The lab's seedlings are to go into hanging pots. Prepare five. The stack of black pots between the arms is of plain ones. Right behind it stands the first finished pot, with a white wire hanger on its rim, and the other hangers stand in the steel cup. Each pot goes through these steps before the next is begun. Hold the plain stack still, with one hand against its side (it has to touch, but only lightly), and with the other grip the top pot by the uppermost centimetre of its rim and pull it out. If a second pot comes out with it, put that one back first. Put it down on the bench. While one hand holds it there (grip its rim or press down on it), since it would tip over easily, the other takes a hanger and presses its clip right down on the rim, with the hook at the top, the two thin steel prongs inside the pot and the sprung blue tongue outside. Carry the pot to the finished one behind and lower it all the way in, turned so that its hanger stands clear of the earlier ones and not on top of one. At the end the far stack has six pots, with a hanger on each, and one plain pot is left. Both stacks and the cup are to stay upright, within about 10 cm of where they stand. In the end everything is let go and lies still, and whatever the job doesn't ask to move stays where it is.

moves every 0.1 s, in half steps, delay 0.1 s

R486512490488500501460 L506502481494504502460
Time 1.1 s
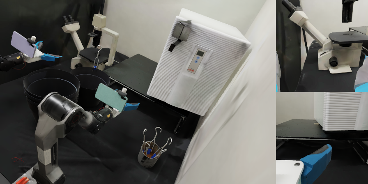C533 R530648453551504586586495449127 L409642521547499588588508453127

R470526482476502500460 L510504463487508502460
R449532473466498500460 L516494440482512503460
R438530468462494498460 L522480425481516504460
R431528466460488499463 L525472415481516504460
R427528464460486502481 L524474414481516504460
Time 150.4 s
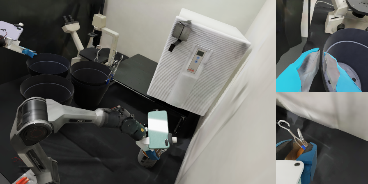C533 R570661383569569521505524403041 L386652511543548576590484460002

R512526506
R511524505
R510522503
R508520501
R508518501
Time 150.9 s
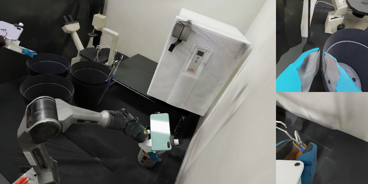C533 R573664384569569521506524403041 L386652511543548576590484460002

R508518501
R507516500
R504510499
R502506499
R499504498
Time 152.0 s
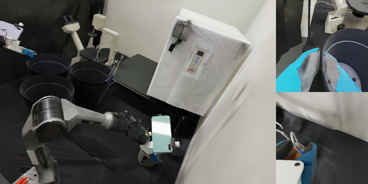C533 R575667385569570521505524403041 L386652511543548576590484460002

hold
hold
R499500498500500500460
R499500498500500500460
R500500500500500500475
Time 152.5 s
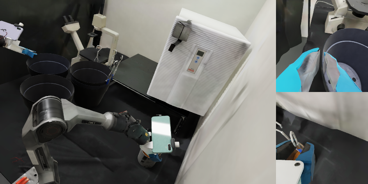C533 R575667385569570521505524403016 L386652511543548576590484460002

R500498500499500498495
hold
hold
hold
R492484503500500503496
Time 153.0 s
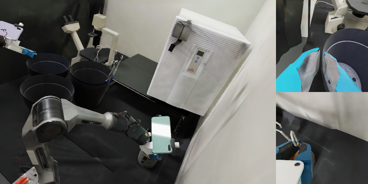C533 R575668384569570520504524403005 L386652511543548576590484460002

R488470504499498506496
R490448503
R491430504500498500496
R492420506499496496496
R491418504498494494496
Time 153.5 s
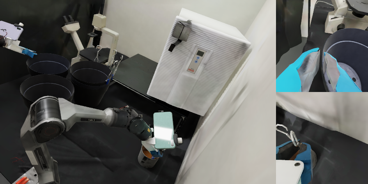C533 R574661384568571520504523403005 L386652511543548576590484460002

R490418507497490492496
R487418509497490492496
R479418515496486491496
R472418520493482490496
R457426529493476490496
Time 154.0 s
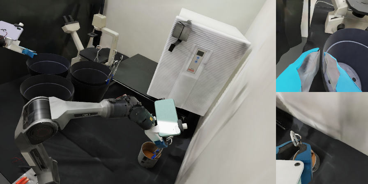C533 R574645385571567522512519403005 L386652511543548576590484460002

R444434535491472491496
R431446542491470494496
R424454545492468496496
R419462545493468497496
R418466547493468497496
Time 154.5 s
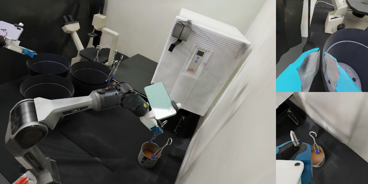C533 R563634392569565531532511406005 L386652511543548576590484460002

R418470547493466497496
R417472545493466497496
R415474546496466498496
R414474545496466498496
R414474545497466500496
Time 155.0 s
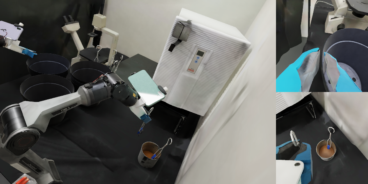C533 R547630401562566543553505415005 L386652511543548576590484460002

R414474545497464500496
R411476544497464500496
R411476544498464497496
R411478544499464498496
R411478541499464498496
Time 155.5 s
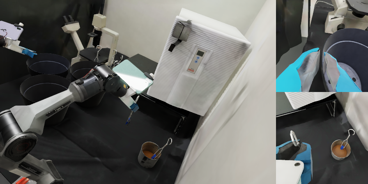C533 R531626410551567555572502430005 L386652511543548576590484460002

R411476541499462498496
R409476541499462498496
R409476541502462499496
R409478541502462499496
R409478538502462499496
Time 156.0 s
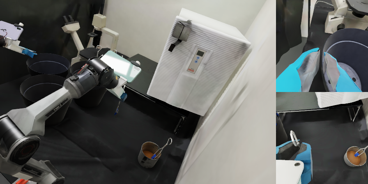C533 R515623419537567565587500450005 L386652511543548576590484460002

R409476538502460499496
R408478539500460500496
R408482539500460500496
R409488541500462500496
R410492540499462498496
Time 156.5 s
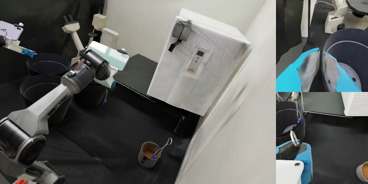C533 R501619426522565573596499472005 L386652511543548576590484460002

R410490540499462498496
R410488540500460500496
R408488539500460500496
R406488538502460499496
R406490538502462499496
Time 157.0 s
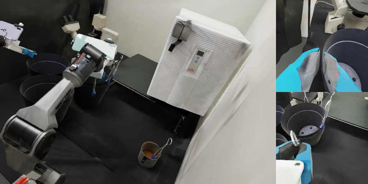C533 R483617435503564577600496499005 L386652511543548576590484460002

R408490536502462499496
R407490535503462498496
R408490534503462498496
R407490532503462498496
R407490535504462499496
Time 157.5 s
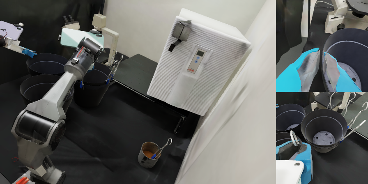C533 R466615442485563577597494524005 L386652511543548576590484460002

R406490533504462499496
R404492532506462498496
R406490530506462498496
R406490530508462497496
R406490530508464497496
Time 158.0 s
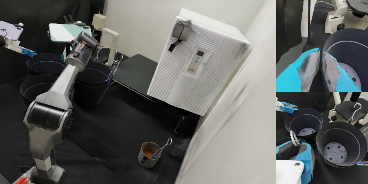C533 R451614448470561573589491545005 L386652511543548576590484460002

R405492529508464497496
R408492529509464499496
R408492529510464497496
R407494528510466497496
R405496526513466498496
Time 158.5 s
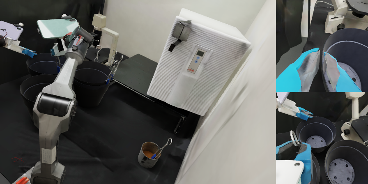C533 R432614456454558567575484565005 L386652511543548576590484460002

R406500523512468499496
R409502524512470499496
R434498518510478500496
R443502514507482500496
R448502510507482500496
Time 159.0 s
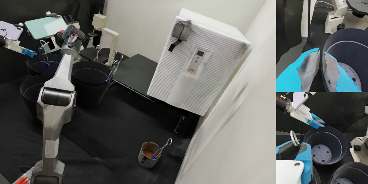C533 R416617461443556560560479577005 L386652511543548576590484460002

R451502511506484501496
R454504508506484501496
R460502506504488502496
R466500504504490502496
R471498504504492502496
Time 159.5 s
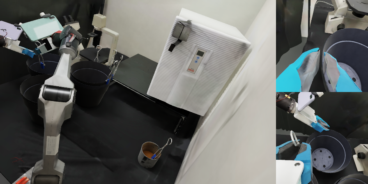C533 R411620463439556556554477581005 L386652511543548576590484460002

R472496503504492502496
R472496503502492503496
R471498504502492503496
R475496503502492503496
R480494500502494503496
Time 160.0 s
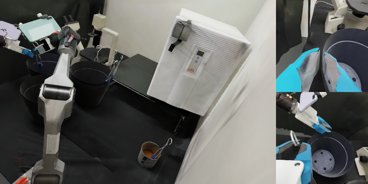C533 R407622464437556554550476583005 L386652511543548576590484460002

R484490499
R486488498
R486488498
R486488498
R488490497
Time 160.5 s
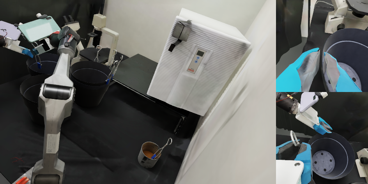C533 R406622464437556554550476583005 L386652511543548576590484460002

R493496497
hold
hold
hold
hold
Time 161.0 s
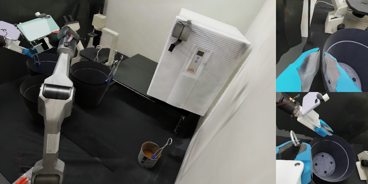C533 R405621463435554553549476584005 L386652511543548576590484460002

R501512504497500500496
R499520506496500498496
R499524506
R500522503494500499496
R500520500
R500520497494500499496
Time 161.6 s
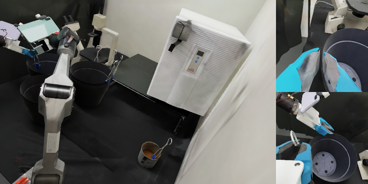C533 R404624464435556552548477585005 L386652511543548576590484460002

R500520493493500497496
R497520490493500497496
R497518490494500499496
R501516492
R505510494
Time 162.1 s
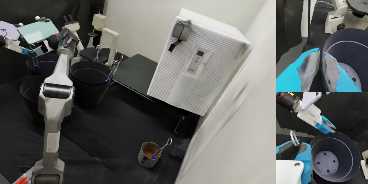C533 R404627463435557550548480585005 L386652511543548576590484460002

R504502495
R502500496
R503496498
R503494498
R503494498
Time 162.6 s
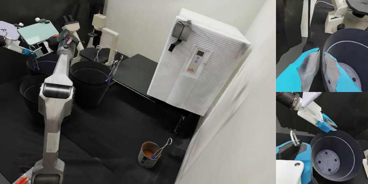C533 R404628463435558549548481586005 L386652511543548576590484460002

R502496496
hold
hold
hold
hold
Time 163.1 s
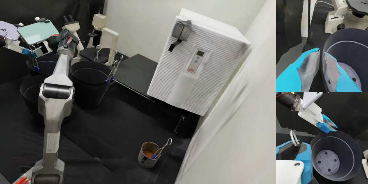C533 R404627463435558550548480585005 L386652511543548576590484460002

R502508503
R501512504497500500496
R502524506495500496496
R503534508492500496496
R507552507491500494496
R510562503490498493496
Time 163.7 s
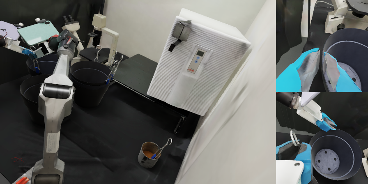C533 R404629463436559550548481585005 L386652511543548576590484460002

R510560500491498491496
R512564499489498491496
R513572498489498491496
R516576498486498490496
R516580498485498489496
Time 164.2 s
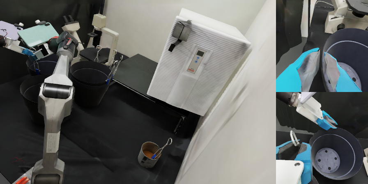C533 R404631463437559550548480585005 L386652511543548576590484460002

R518584497483498487496
R518584497483498487496
R519588496483498487496
R521594495481498487496
R521592495481498487496
R518582494482498488496
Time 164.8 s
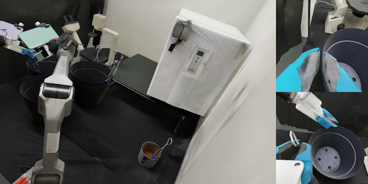C533 R405633463437560549548480586005 L386652511543548576590484460002

R518580494482498488496
R518580494482498488496
R518578494482498488496
R518578494482498488496
R518578494482498488496
R518578494483498487496
R518580494482498488496
R515548497488498494496
R510518497494500499496
R510514500496500501496
R507504500497500502538
R504490502501502504538
R509480489501500504526
R515468477502500506507
R534464468503502505500
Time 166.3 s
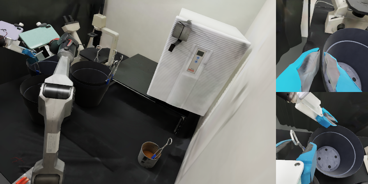C533 R406632463437560550549480585041 L386652511543548576590484460002

R551468461502504503500
R562482460500506503500
R570492460497508502500
R571502462496510501500 L490494503500500503499
R572508463496510501500 L479486508500500507499
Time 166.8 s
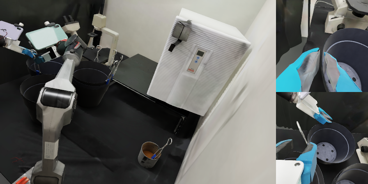C533 R418626457439557555554479581042 L386652511543549576590484460002

R572512466497510502500 L464462516501498509499
R573514468495510503500 L451438525505496511499
R569516470495510503500 L449414529507494510499
R567516469497510502500 L448392534512490506499
R544512476497506502500 L457398533514488500499
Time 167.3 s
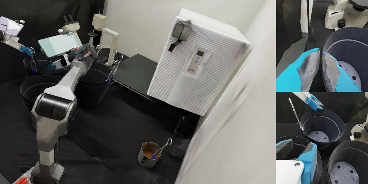C533 R434628451445558560563480576042 L383649510542556571589488457002

R538512478497506502500 L465388530515488494499
R541512478497506502500 L473380527514488492499
R541512478497506502500 L476378525514488492499
R544514479498506504500 L481370521516488491499
R545516477498508504500 L486368518517488490499
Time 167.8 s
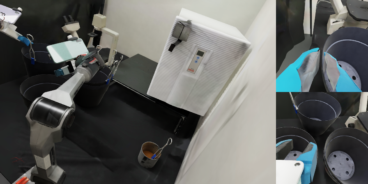C533 R445630448450558564568481571042 L380635512540556572590487459002

R541514478498508504500 L490374514516490488499
R543514477498508504500 L497370512516490488499
R544516479498508504500 L501366509515492487499
R541516478498506504500 L501372509515492487499
R541518478498508504500 L506372505517492486499
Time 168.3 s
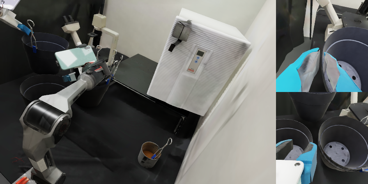C533 R455633445455558568574481565042 L381621512541554574591484461002

R543520477498508504500 L512370503518492484499
R538518478498508504500 L512380503518492484499
R543524477499508506500 L518382502518492484499
R550530474499510506500 L524382500518494484499
R551542471497510507500 L538388498520496486499
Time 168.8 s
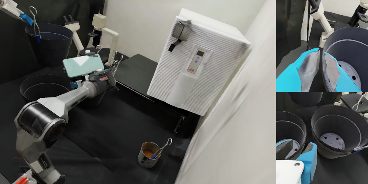C533 R467638441461558572580482558042 L387604510543551575590480462002

R545550470496510508500 L548394495521498488499
R528560470495506511500 L557404494521500488499
R515566470495504513500 L560410494521500488499
R499570474494500516500 L563416495520500486499
R490570475494498519500 L565418495520500486499
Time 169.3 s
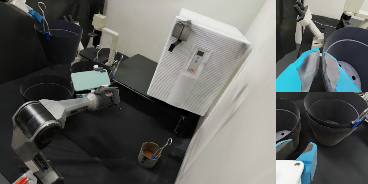C533 R475650435464559572585488552042 L401596507546547575588479458002

R483572480492496520500 L564420493520500486499
R479576481492496523500 L566422492521502485499
R472578481490494524500 L565424491521502485499
R470576482490494524500 L566422492522502482499
R466572483490494524500 L569416493522500482499
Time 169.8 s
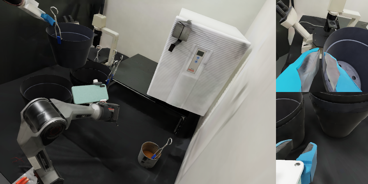C533 R472666430456558568584501554042 L417594502550546573586480454002

R463572482490496524500 L570414494523500481499
R460564482490496524500 L570418492523502481499
R461556484491496521500 L565424491522502482499
R473534490494498516500 L543422499522500482499
R483516497497498512500 L537424500521500485499
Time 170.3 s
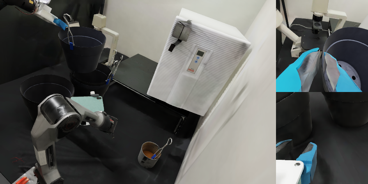C533 R465679425447557562581515556042 L434594498552543574585481451002

R488504501499500508500 L533422501521500485499
R488500501499500508500 L533424498522502486499
R491498501500500507500 L523432498520502486499
R490498500500500507500 L517434500518502487499
R490498500499498506500 L514434502517502486499
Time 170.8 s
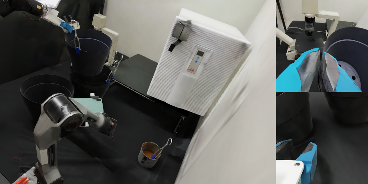C533 R465681425446557562581517556042 L442594496553541574584485448002

R489498498 L514434502517502486499
R492496499 L514432502517502486499
R494496499 L514432502517502486499
R497496500 L512432503517502486499
L510432503517502486499
